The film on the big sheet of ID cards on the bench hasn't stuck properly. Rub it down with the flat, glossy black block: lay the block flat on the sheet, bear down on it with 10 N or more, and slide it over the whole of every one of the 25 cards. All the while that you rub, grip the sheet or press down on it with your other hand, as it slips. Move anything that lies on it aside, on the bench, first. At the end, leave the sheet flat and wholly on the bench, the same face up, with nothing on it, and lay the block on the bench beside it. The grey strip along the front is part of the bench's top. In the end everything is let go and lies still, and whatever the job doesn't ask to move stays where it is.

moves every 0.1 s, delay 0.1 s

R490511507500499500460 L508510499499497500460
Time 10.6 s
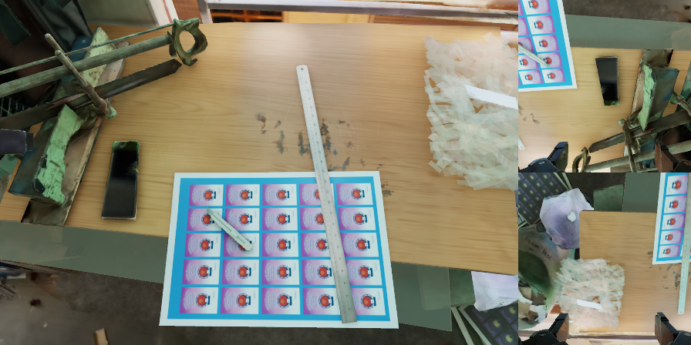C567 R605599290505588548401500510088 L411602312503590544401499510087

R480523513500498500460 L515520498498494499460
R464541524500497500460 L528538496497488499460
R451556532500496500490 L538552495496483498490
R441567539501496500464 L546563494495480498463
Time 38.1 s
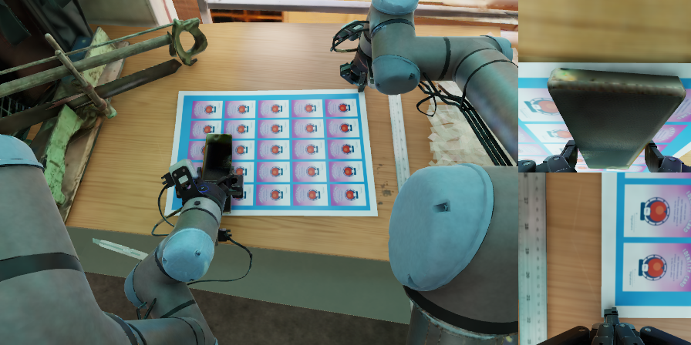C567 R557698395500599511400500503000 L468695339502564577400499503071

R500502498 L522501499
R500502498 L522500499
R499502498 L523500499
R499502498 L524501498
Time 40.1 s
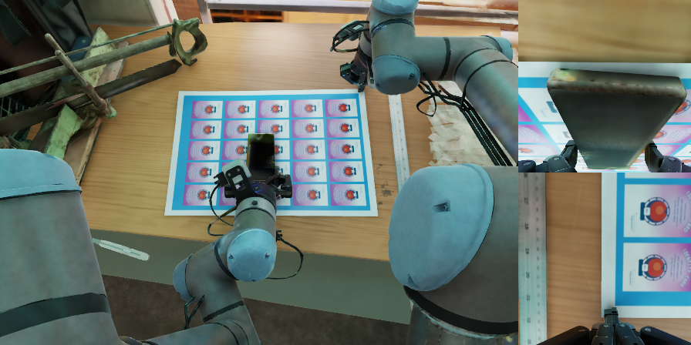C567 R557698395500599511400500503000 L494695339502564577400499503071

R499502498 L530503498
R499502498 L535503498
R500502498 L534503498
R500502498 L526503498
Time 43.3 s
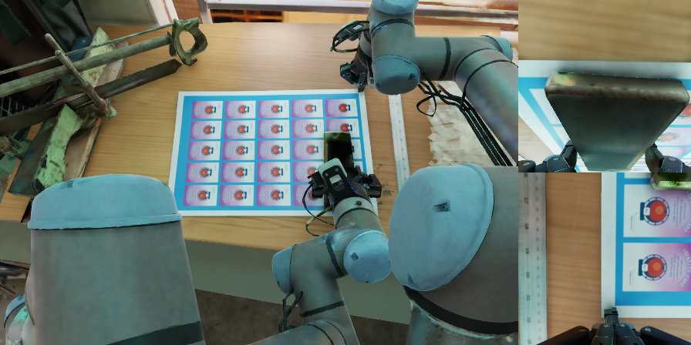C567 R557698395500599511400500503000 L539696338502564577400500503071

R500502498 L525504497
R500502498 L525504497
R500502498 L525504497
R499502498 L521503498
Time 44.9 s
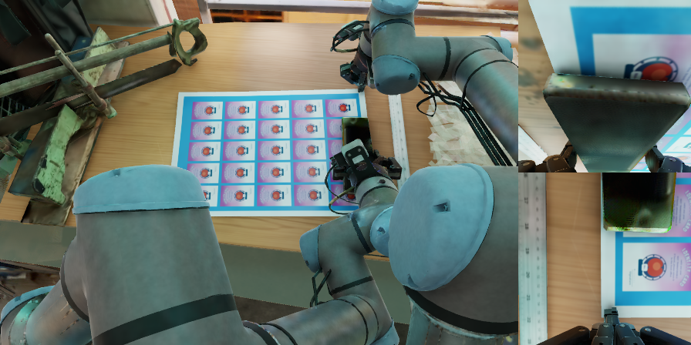C567 R557698395500599511400500503000 L550696348502564577400500502071

R500502498 L499504530
R499502498 L498504528
R499502498 L499504520
R499502498 L498504517
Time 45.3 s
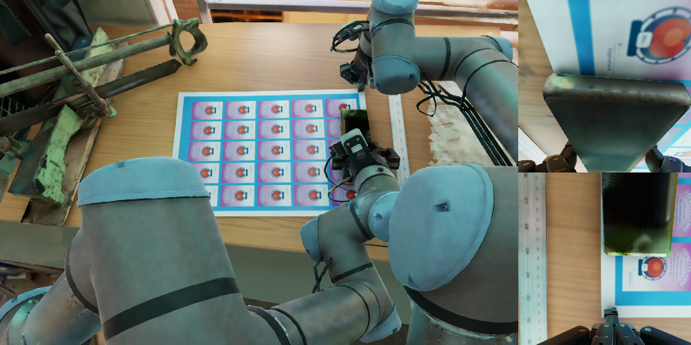C567 R557698395500599511400500503000 L550697355502564577400500502072

R499502498 L499504514
R499502498 L498504513
R499502498 L499504513
R499502498 L498505512
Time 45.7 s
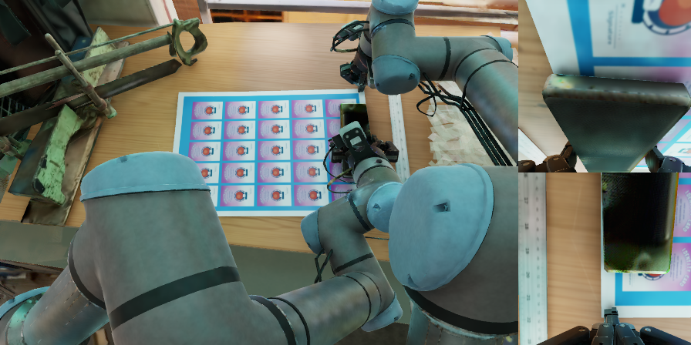C567 R557698395500599511400500503000 L550697358502564577400500502072

R499502498 L498504511
R499502498 L499504512
R500502498 L499505514
R500502498 L499505512
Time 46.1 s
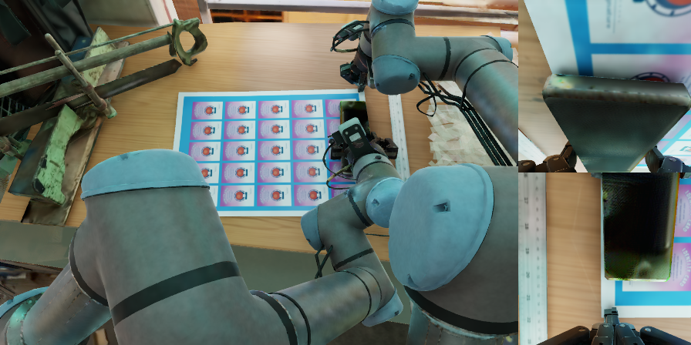C567 R557698395500599511400500503000 L550697360502564577400500503071

R499502498 L499505509
R499502498 L499505509
R499502498 L499505510
R499502498 L499506509
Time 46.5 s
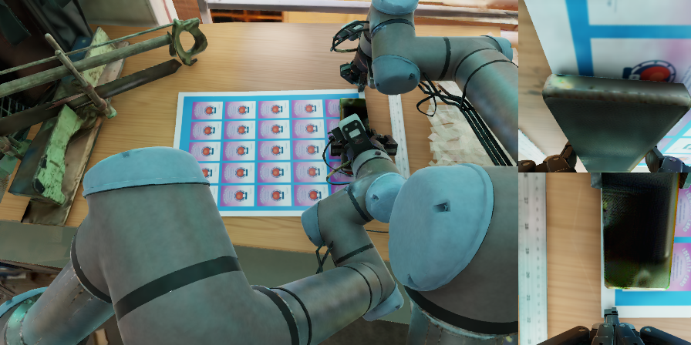C567 R557698395500599511400500503000 L550697363502564577400500503071

R500502498 L498506507
R500502498 L498505505
R499502498 L498506506
R499502498 L498506505
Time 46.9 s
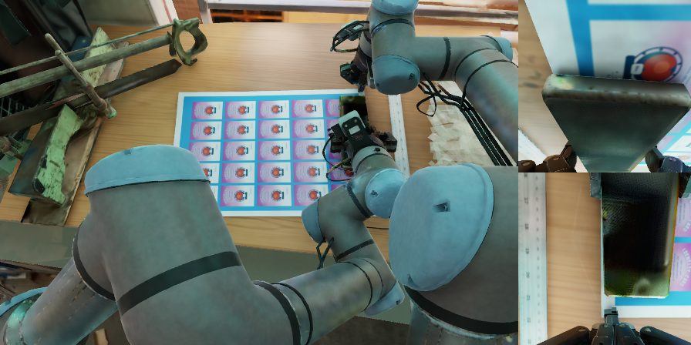C567 R557698395500599511400500503000 L550697364502564577400500502071

R499502498 L498506504
R499502498 L498506504
R500502498 L498506503
R500502498 L498505503
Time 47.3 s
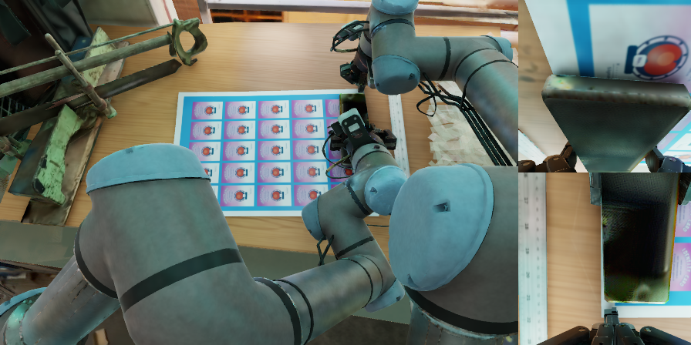C567 R557698395500599511400500503000 L550697366502564577400501502072

R499502498 L498505503
R499502498 L498505503
R499502498 L498505502
R499502498 L498505501
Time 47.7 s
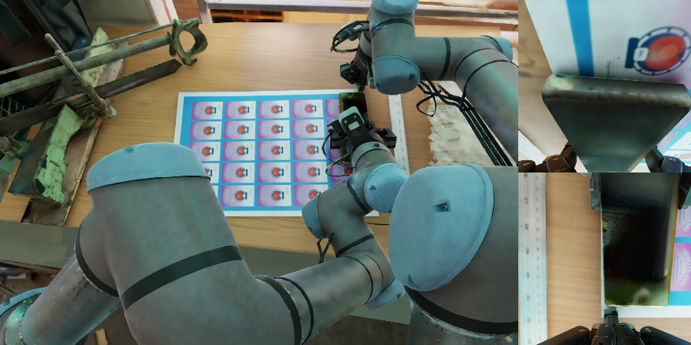C567 R557698395500599511400500503000 L550697367502564577400501502072

R500502498 L498505500
R499502498 L498505500
R499502498 L498505499
R499502498 L498505499
R500502498 L498505499
R500502498 L498505499
R500502498 L498505499
R499502498 L498505499
R499502498 L498505499
R499502498 L498505499
R499502498 L498504499
R500503498 L498504499500500501514
R500503498 L498503499500500501511
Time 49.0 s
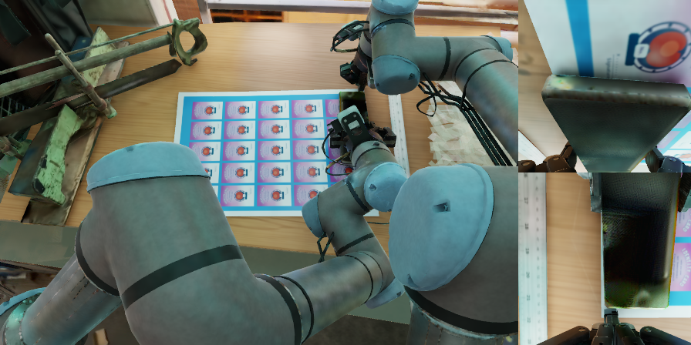C567 R557698395500599511400500503000 L550697367502564577400501502071

R500503498 L498498499500500501511
R499503498 L498493499499500501511
R499503498 L498493499499500501511
R499503498 L499492500
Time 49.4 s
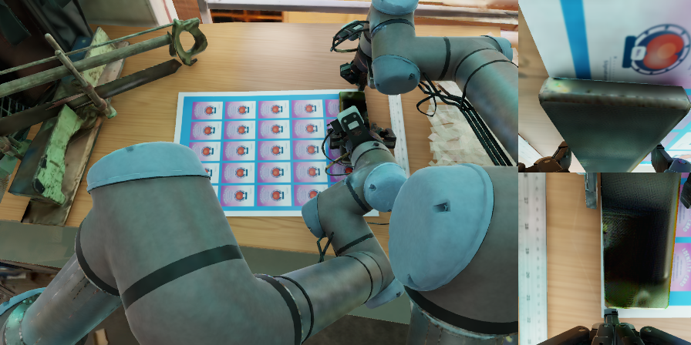C567 R557698395500599511400500503000 L550697367502564577400500503082

R500503498 L500493500
R500503498 L500496500
R499503498 L500497500
R499503498
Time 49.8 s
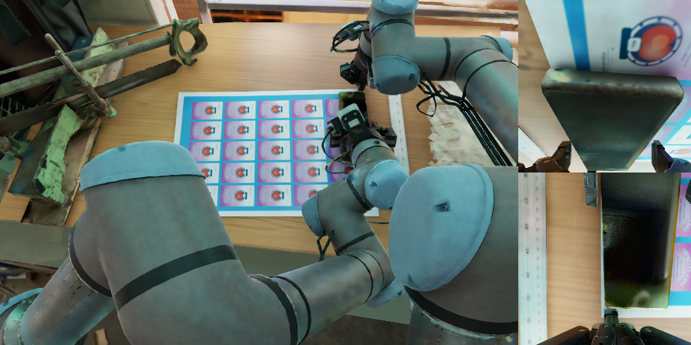C567 R557698395500599511400500503000 L550695367502565576400499503082

R500503498
R499503498
R499503498
R499503498
R500503498 L500501500501500500460
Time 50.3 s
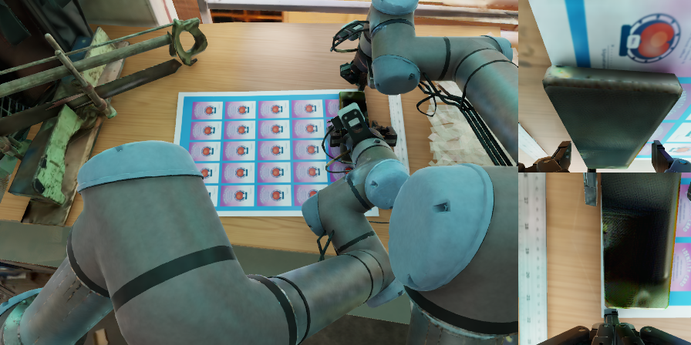C567 R557698395500599511400500503000 L550695367502565576400499503082

R499503498 L500502500501500500460
R499503498 L500502500500500500460
R500503498 L500503499
R499503498 L500503499500500500460
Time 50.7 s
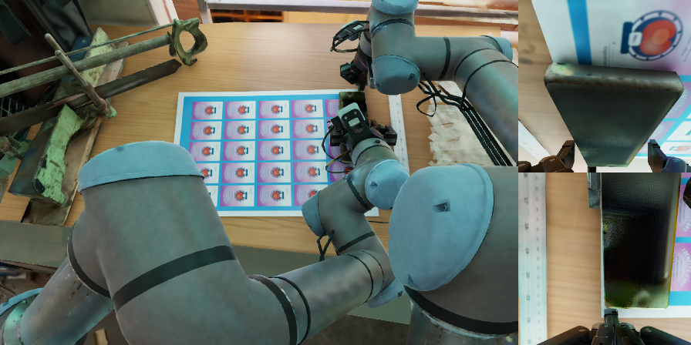C567 R557698395500599511400500503000 L550694367502564577400500503073

R499503498 L500503499500500500460
R499503498 L500503499500500500460
R499503498 L499503499499500500460
R500503498 L499503499
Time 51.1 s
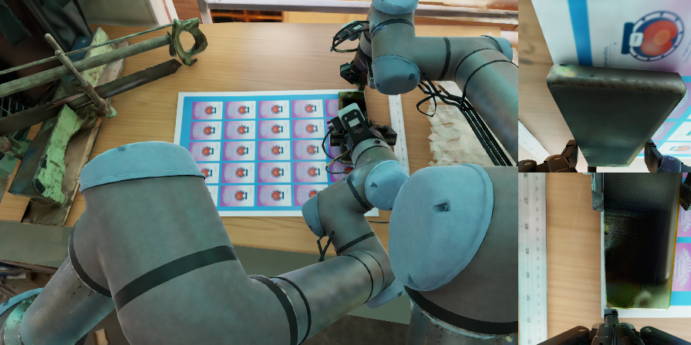C567 R557698395500599511400500503000 L550694367502564577400500502070

R499503498 L499503499
R500503498 L499503499
R500503498 L500503499
R499503498 L499505499499499501490
R499503498 L499505499
R500503498 L499504499
R499503498 L499504499
R500503498 L499504499
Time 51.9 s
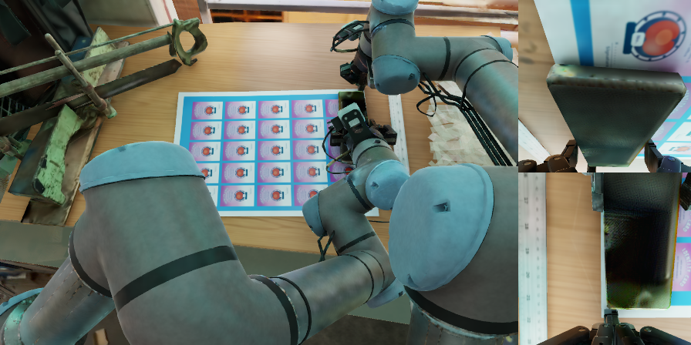C567 R557698395500599511400500503000 L550694367501564577400500502070

R499503498 L499504499
R499503498 L493504499
R500503498 L487504499
R500503498 L481503499
R500503498 L476503500
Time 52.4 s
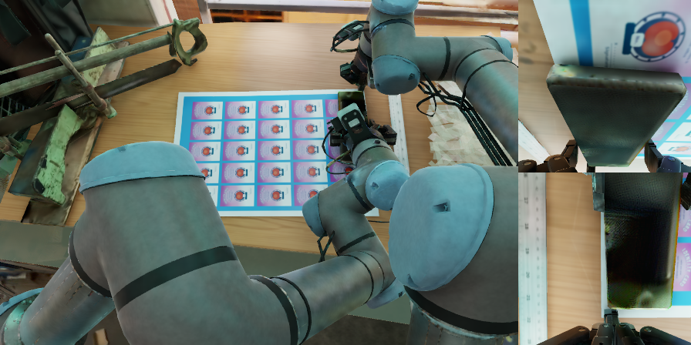C567 R557698395500599511400500503000 L549694367501564577400500501070

R499503498 L474503500
R499503498 L472503501
R499503498 L467503501
R500503498 L471503501
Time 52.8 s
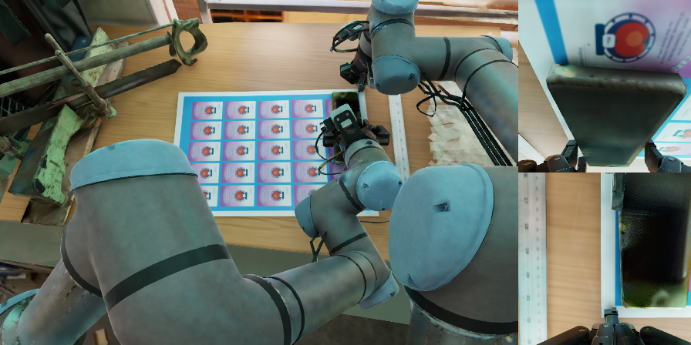C567 R557698395500599511400500503000 L546695367501564577400501501070

R499503498 L469503501
R500503498 L463503501
R500503498 L463503501
R500503498 L463503501
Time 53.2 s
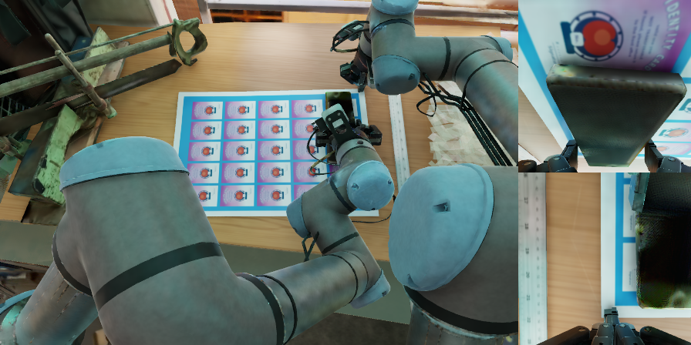C567 R557698395500599511400500503000 L541694367501564577400501501070

R500503498 L464503501
R500503498 L459503501
R499503498 L460503501
R499503498 L459503501
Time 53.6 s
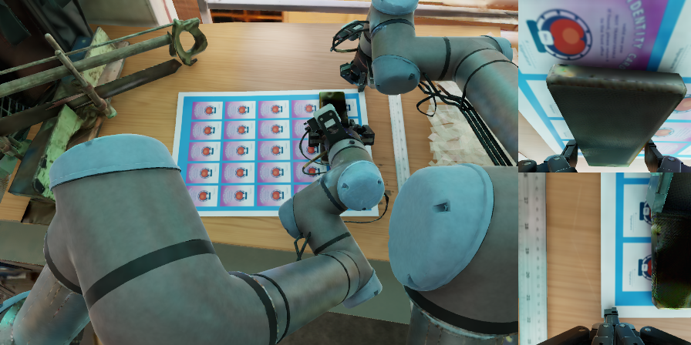C567 R557698395500599511400500503000 L537694368501564577400501501070

R499503498 L463503501
R500503498 L468503500
R500503498 L471503500
R500503498 L472502500
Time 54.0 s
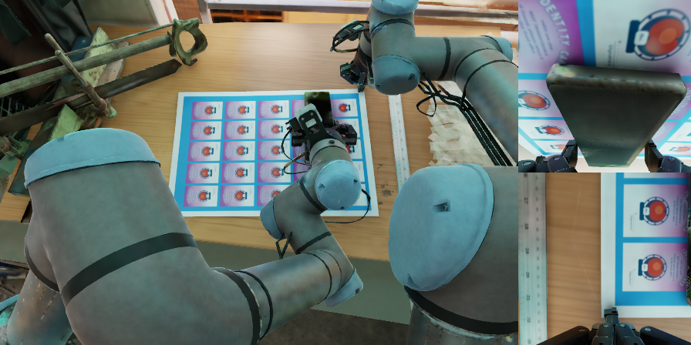C567 R557698395500599511400500503000 L528695368501564577400500501071

R500503498 L473503500
R500503498 L471502501
R500503498 L465502501
R499503498 L469502501
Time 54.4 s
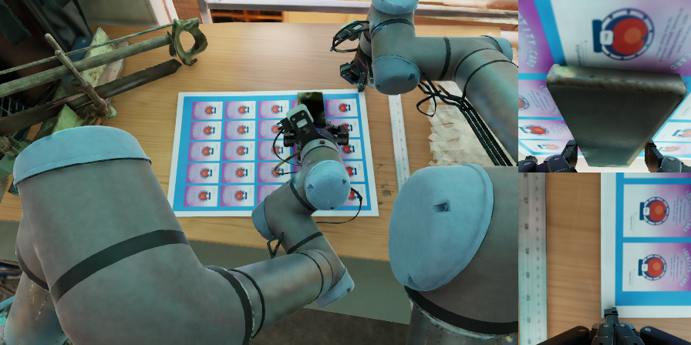C567 R557698395500599511400500503000 L524695368501564577400501501071

R499503498 L465502501
R499503498 L466502501
R500503498 L463502501
R500503498 L464502501
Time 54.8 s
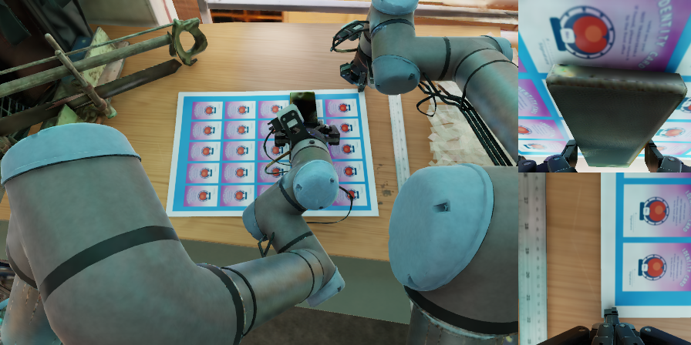C567 R557698395500599511400500503000 L518695368501564577400501501071

R500503498 L467502501
R500503498 L463502501
R500503498 L465501501
R500503498 L466501501
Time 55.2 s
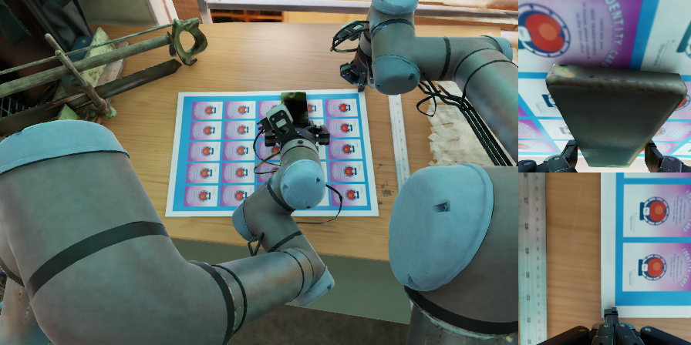C567 R557698395500599511400500503000 L513695368501564577400500501071

R499503498 L468502500
R499503498 L472501500
R499503498 L471501500
R500503498 L465501501
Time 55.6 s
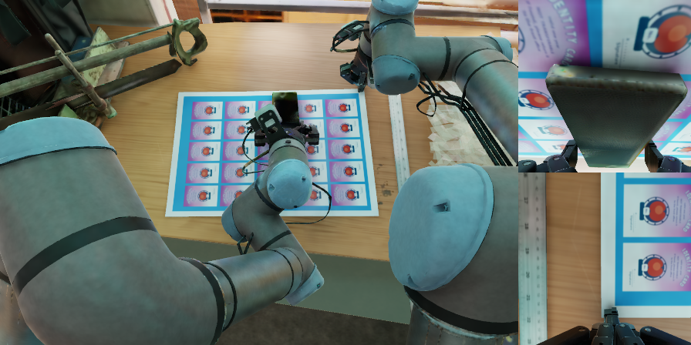C567 R557698395500599511400500503000 L507695369501564577400500501071

R500503498 L466502501
R500503498 L469502501
R500503498 L471502501
R500503498 L473502500
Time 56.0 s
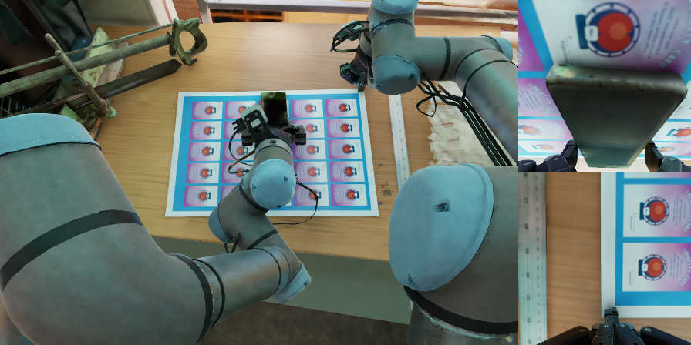C567 R557698395500599511400500503000 L501695369501564577400500501071

R500503498 L467502501
R499503498 L468502500
R499503498 L470502500
R499503498 L465502501
